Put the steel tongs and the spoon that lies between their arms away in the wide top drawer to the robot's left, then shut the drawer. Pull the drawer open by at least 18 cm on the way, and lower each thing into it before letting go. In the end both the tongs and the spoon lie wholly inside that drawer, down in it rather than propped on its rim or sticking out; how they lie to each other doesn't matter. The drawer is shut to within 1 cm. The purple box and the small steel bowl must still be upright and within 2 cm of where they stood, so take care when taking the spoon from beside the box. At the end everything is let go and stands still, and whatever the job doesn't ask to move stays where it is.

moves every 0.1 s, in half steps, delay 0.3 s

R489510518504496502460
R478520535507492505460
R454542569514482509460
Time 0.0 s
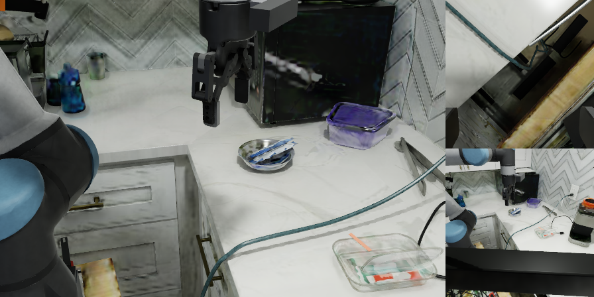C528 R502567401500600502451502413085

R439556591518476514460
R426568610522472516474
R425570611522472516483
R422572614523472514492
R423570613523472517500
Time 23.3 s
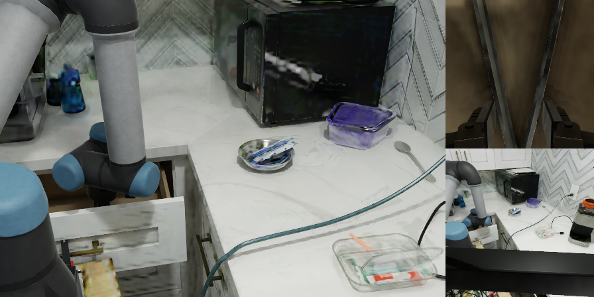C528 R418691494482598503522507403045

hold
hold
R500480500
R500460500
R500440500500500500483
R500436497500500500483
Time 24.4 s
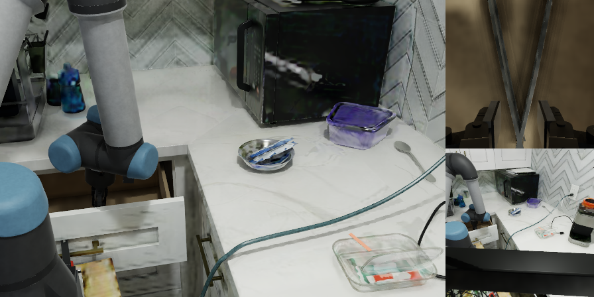C528 R419677492481598503522507403028

R505460482
R504448483
R507440483
R505420485
R505406485
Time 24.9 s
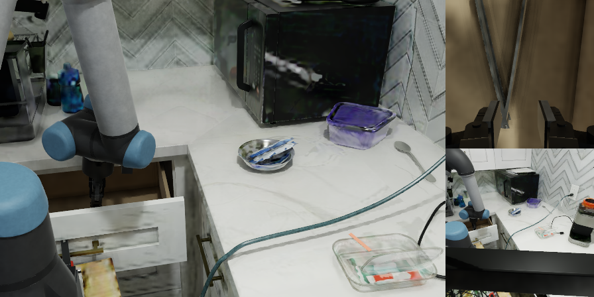C528 R420668488481598503522507403028

R508386488500502500500
R512376489500504500500
R526362493499512498500
R539356495499518498500
R564360500499522498500
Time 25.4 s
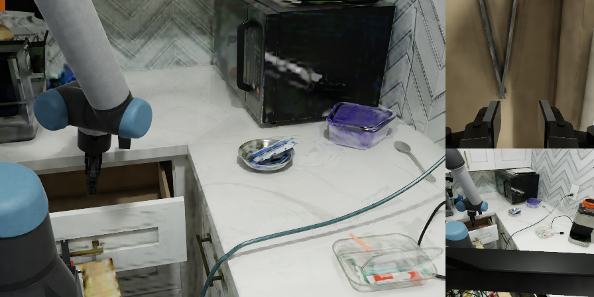C528 R421646484481598503521507402028

R578370501500522500500
R607400504500532500500
R627424505499540498500
R647460507499542498500
R650476507499540498500
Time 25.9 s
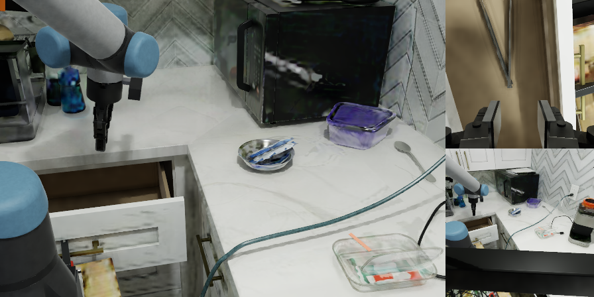C528 R433618484482598504507506400028

R654492506499540498500
R653494507499540498500
R654496506497538500500
R655496507497538500500
R655496507497538500500
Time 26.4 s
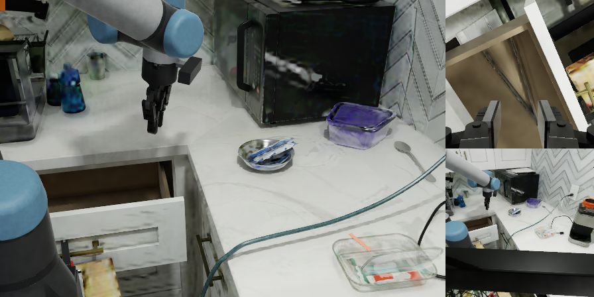C528 R469610485485599509472504404028

R654498506499538498500
R654498506499538498500
R654498506497538500500
R654498506497538500500
R654498506497538500500
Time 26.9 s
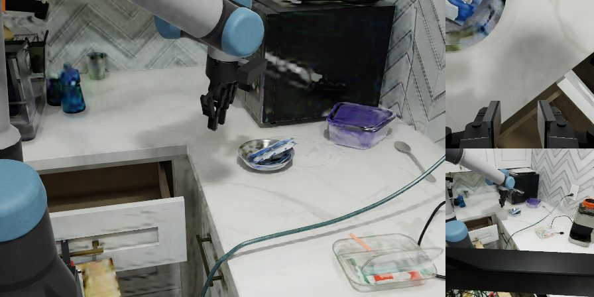C528 R504609487489599511445503416028

R654498506497540500500
R654498506497540500500
R653500504497538500500
R653500504497538500500
R653500504497538500500
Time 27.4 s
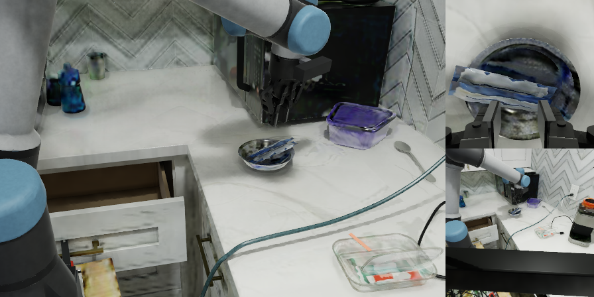C528 R535608489493599512425502434028

R653500504497538500500
R653500504499538498500
R653500504500538500500
R654502503498540501500
R654504503497540500500
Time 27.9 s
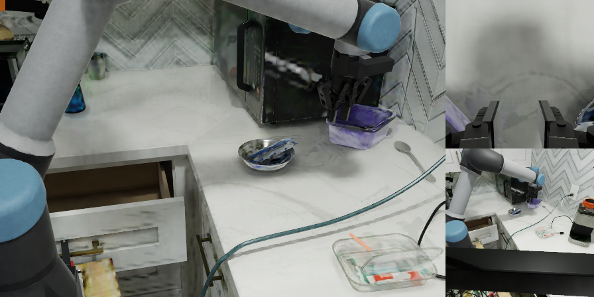C528 R573607490497599512407502462028

R638518506497534500500
R623530509497524500500
R598552515498512501500
R584568520
R553582518
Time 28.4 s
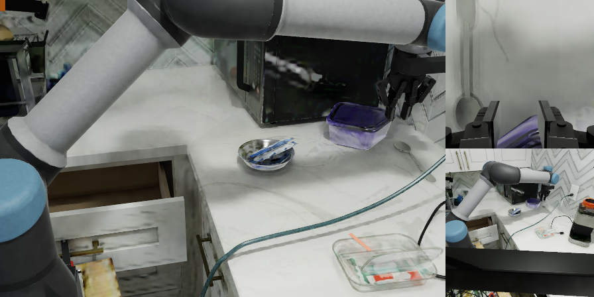C528 R603608492501599511401502487028

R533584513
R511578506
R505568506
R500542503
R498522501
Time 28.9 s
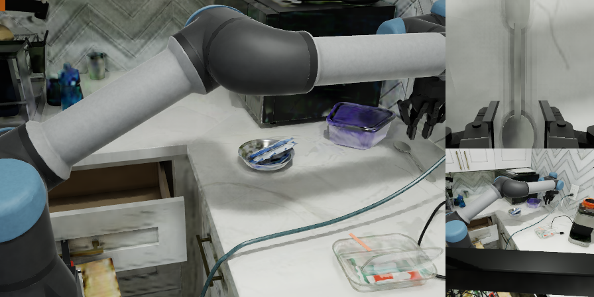C528 R618624496501599510400502491028

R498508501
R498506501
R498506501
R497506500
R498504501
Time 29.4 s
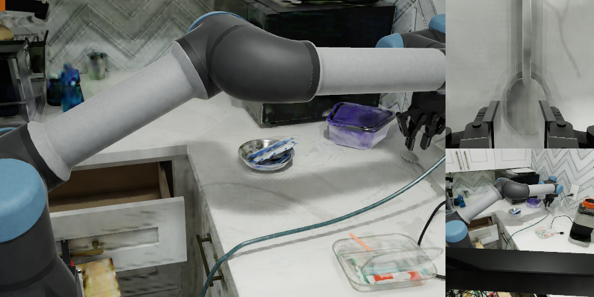C528 R618629496501599510400502491028

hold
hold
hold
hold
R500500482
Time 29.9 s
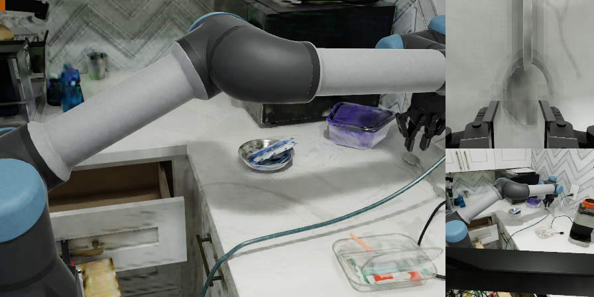C528 R618629496501599510400502491028

R500502463
R501500438498500501500
R503496428
R503502434498498501500
R502508445
R503514470
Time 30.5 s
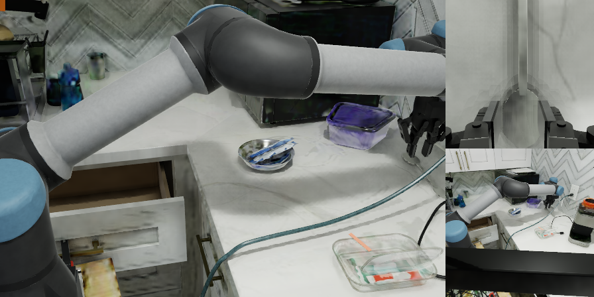C528 R618631487500600509400500491028

R502516485
R503514497
R502514499
R502508499
R502506499
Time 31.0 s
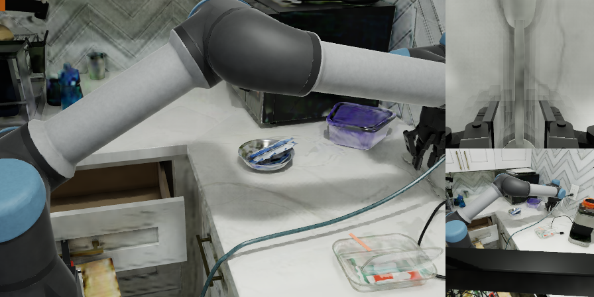C528 R618634481499600509401500490028

hold
hold
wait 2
R500500497498500501472
R500500497498500501472
R500500500498500501473
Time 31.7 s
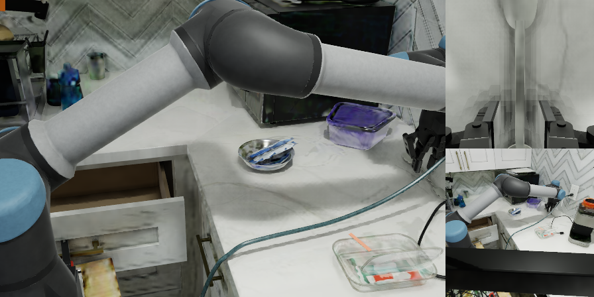C528 R618636481499600509401500490028

R500500500500500500487
R500500500500500500493
R499500498500500500493
R499480498500500500493
R499458498
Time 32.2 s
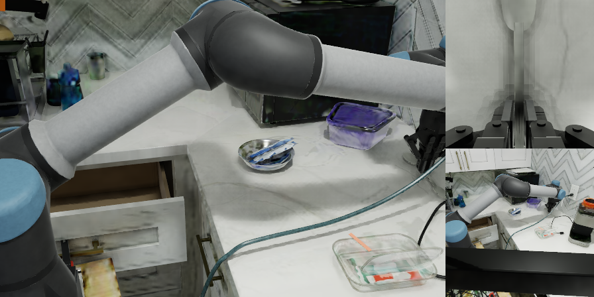C528 R618636481499600509401500490008

R498420489
R500394479
R499394474
R500410479
R501446489
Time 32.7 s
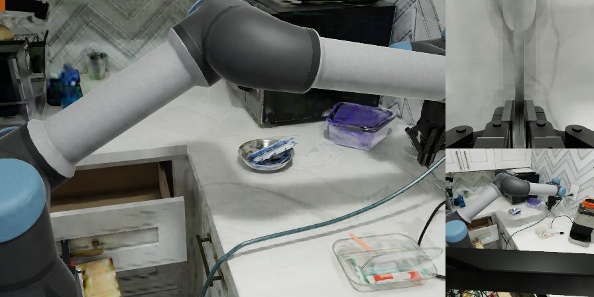C528 R617626479498600508401499490007

R503468495
R502486499
R502486499
R502486499
R503490500
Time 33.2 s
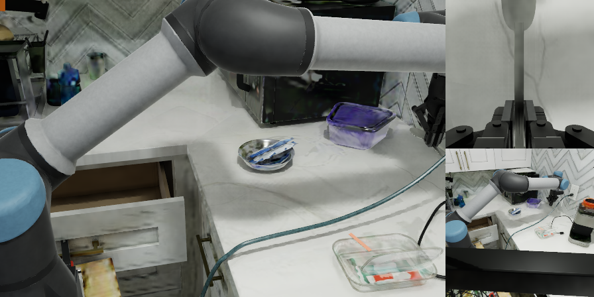C528 R617616477498600508401499490007

R502494499
hold
hold
hold
hold
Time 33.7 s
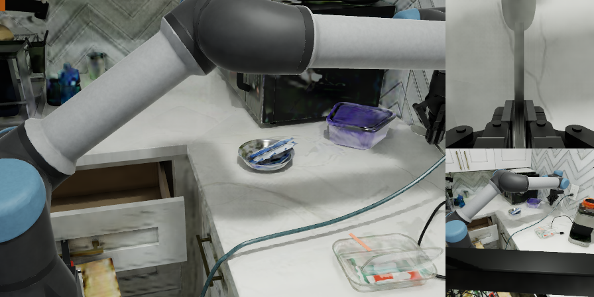C528 R617614476499600509401500490007

R476500500500496500493
R452498500500492500493
R406492500500484500493
R380488499502480499493
R354488500502474499493
R351486500502474499493
R348488500502472499493
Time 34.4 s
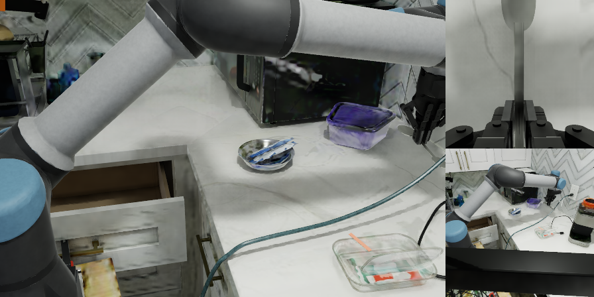C528 R603614476498600509402500482007

R348490500502474499493
R350492502502474499493
R348494503500474500493
R348498503500472500493
R348500503502470499493
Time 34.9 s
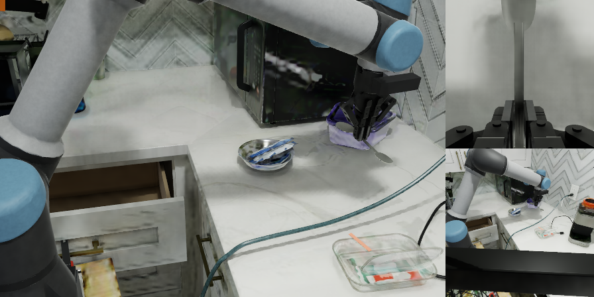C528 R573611475498600510407501464007

R348502503502470499493
R348502503502470499493
R348504503502472499493
R348504503502472499493
R348506503501472502493
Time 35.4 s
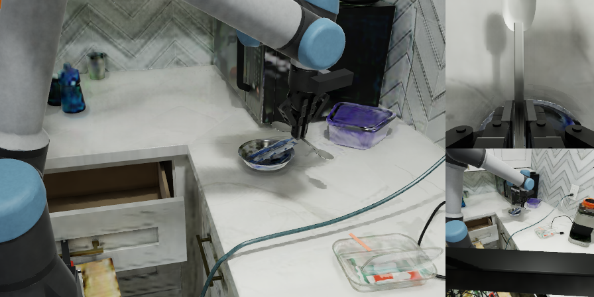C528 R539611475496599510417502444007

R348506503501470502493
R348506503502470499493
R347506501502470499493
R347506501502470499493
R350506502500472500493
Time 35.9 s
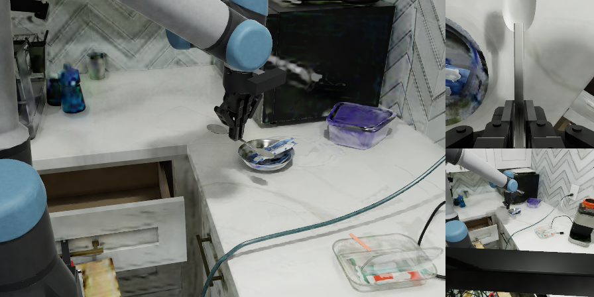C528 R504611476494599510431503427007

R348506503502472499493
R348506503502472499493
R347508501502470499493
R348508500500470500493
R348506500500472500493
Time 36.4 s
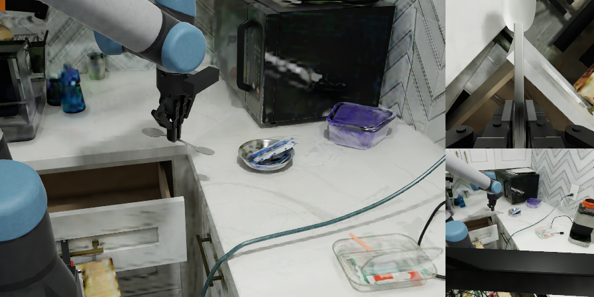C528 R466612476493599510452505413007

R347506499500472500493
R346506500502472499493
R347508499502470499493
R348512500502470499493
R350516499500470500493
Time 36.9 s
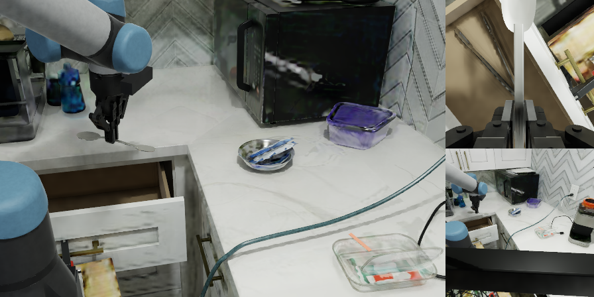C528 R435613476491599509471506405007

R356534499500474500493
R363550498500476500493
R387578498500486500493
R402596498500494500493
R425614497
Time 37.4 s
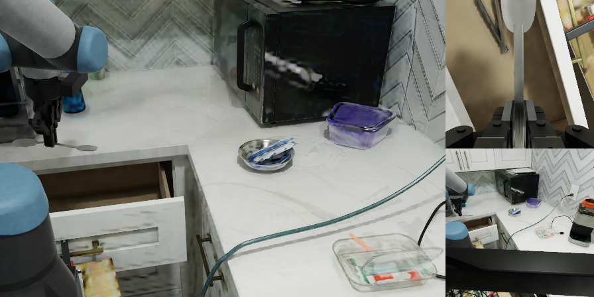C528 R399618477490599508495507400007

R432620496
R452620491
R465614488
R484606488
R494602490
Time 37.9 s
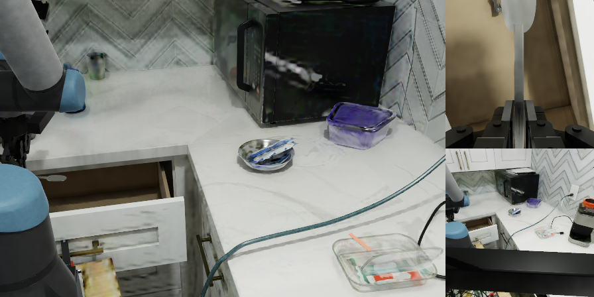C528 R381642477490599509497508400007

R497594500
R495586510
R495568515
R495556515
R495546518
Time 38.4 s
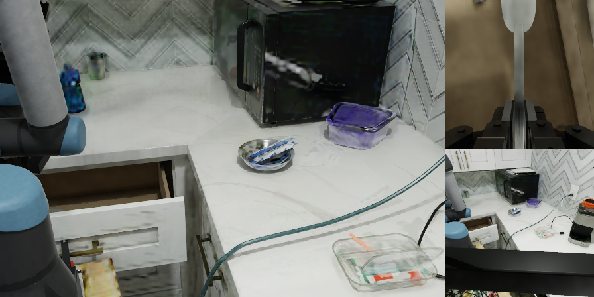C528 R379663477490599508497508400007

R494544521
R494546524
R493550525
R493556519
R495560510
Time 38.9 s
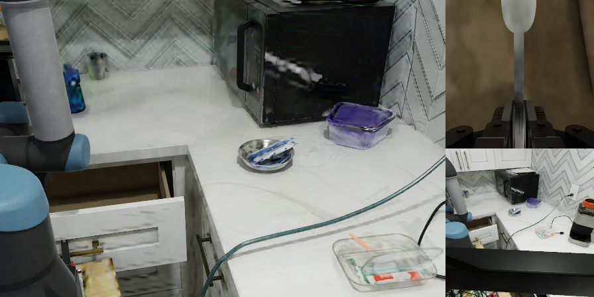C528 R378673482490599508497508400007

R498562501
R497564500
R499552498
R497542497
R500522497
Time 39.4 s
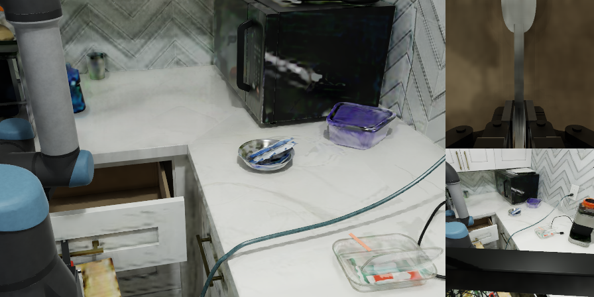C528 R377686485490599508497508400007

R500512497
R500504497
R500504497
R500504497
R500504497
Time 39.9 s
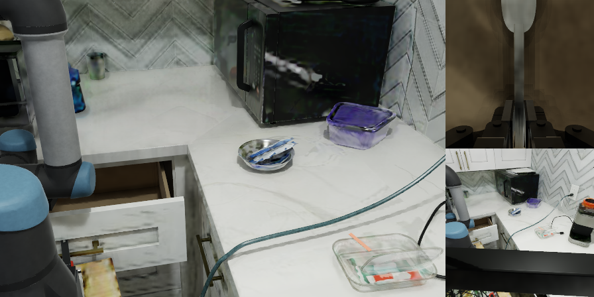C528 R377691485490599508497508400007

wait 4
R499500498497500500514
R499500498497500500512
R498500501500500500512
hold
hold
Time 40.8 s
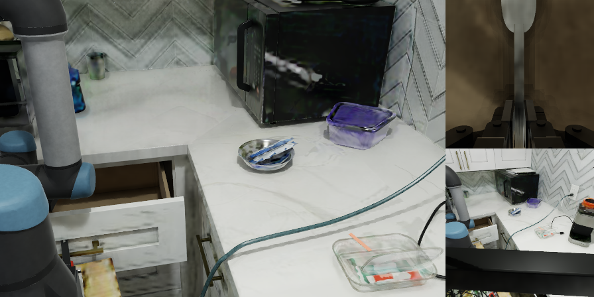C528 R377691485490599507497507400011

hold
hold
hold
hold
R500480500
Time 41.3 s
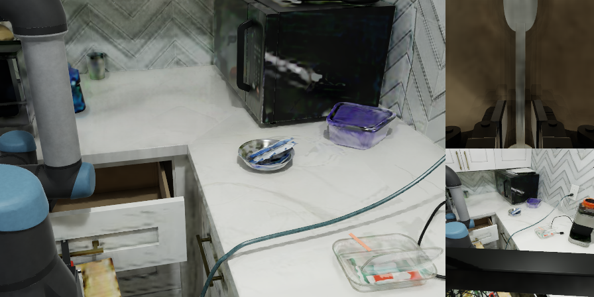C528 R377691485490599507497507400019

R500460500
R500442500500500500481
R500438500500500500481
R503438492500500500481
R504440483
R506452476
R506460476
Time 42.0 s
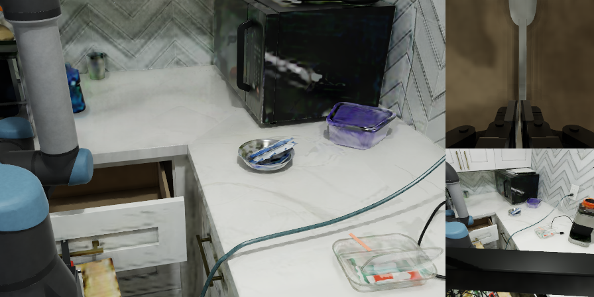C528 R377681485490599507497507400003

R507464475
R507460478
R506446479
R507436481
R505416482
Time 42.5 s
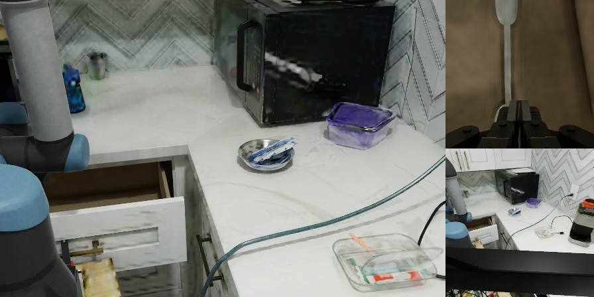C528 R378670479490599507497507400001

R505404485
R525396492503498500499
R547402493505496503499
R594438498511494504499
R625470500517492507499
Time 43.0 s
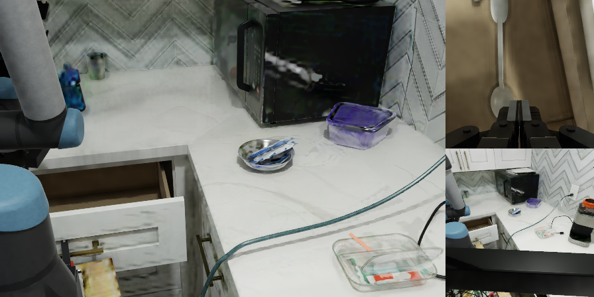C528 R379651475490599507497507400001

R647494501518492505499
R646494502519492507499
R646498497519490507499
R647500491522490507499
R642508477529486509499
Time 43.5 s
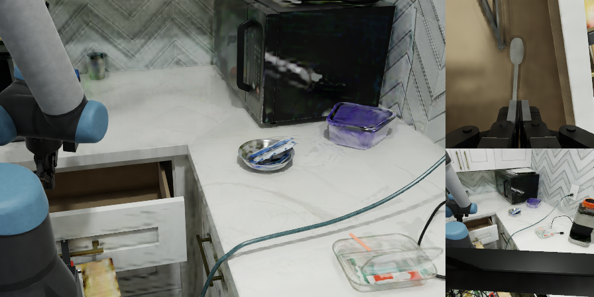C528 R406643475485597518503518402001

R637514465535484512499
R624532450543480516499
R613546444546478516499
R574576457540482513499
R544594475529486509499
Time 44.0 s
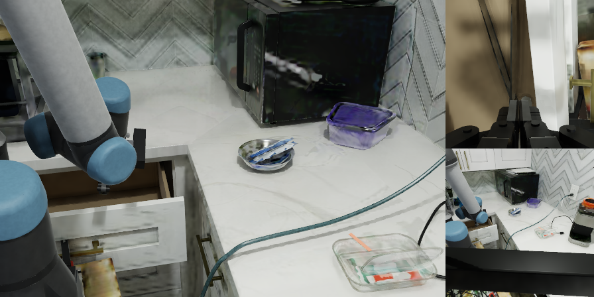C528 R435645471475590535510539408001

R509604492519490507499
R503598497517492507499
R495568512511496504499
R496544522505498503499
R497516521
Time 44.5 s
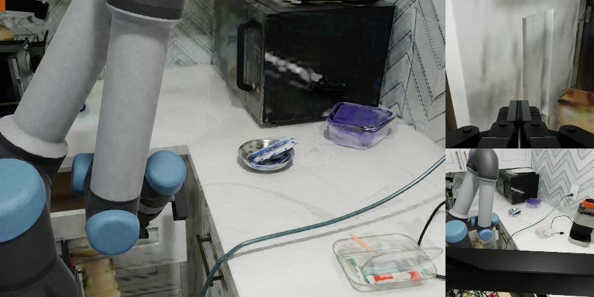C528 R448665464462576554517562424001

R498508510
hold
hold
hold
R496500514
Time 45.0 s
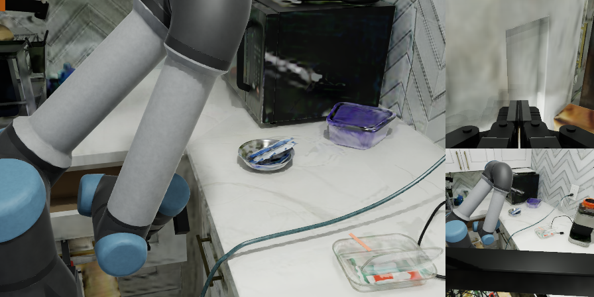C528 R447671467461574555517564425001

R494500527
R488500559508502501499
R482500580516504500499
R478498602521506500499
R476498606523506499499
R476498612524506500499
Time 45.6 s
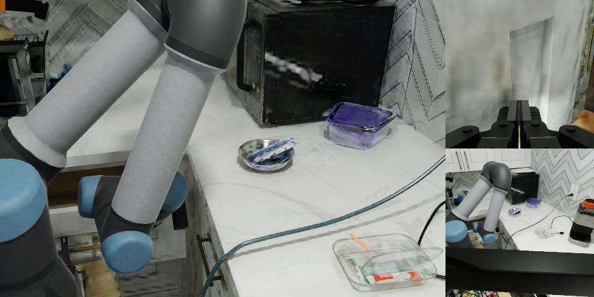C528 R445671475461571558516568428001

R474498610524506500499
R476498603520504501499
R477498595518504500499
R482500574511502501499
R485500559
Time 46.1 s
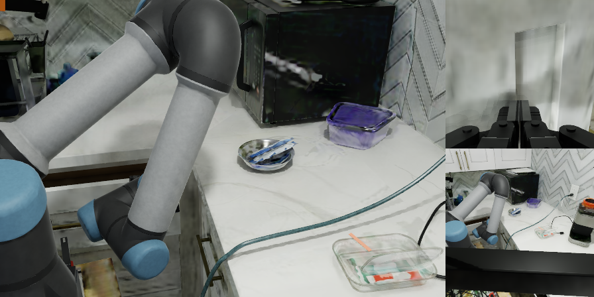C528 R440670500465560572513579440001

R492500536
R495500528
R499498514
R499498508
hold
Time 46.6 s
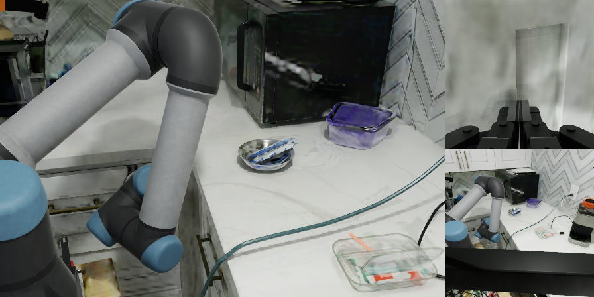C528 R437671512465556575512582444001

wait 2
R507496483
R509494465
R511484443500500500540
R509476431500500500540
R503466425500500500540
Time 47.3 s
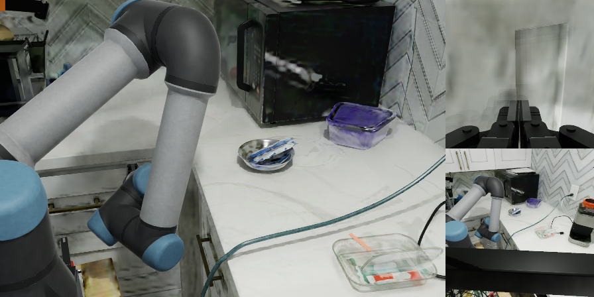C528 R437670510465556575512582444001

R501462425500500500540
R498466440500500500540
R500472452500500500540
R500486476500500500535
R501492489500500500522
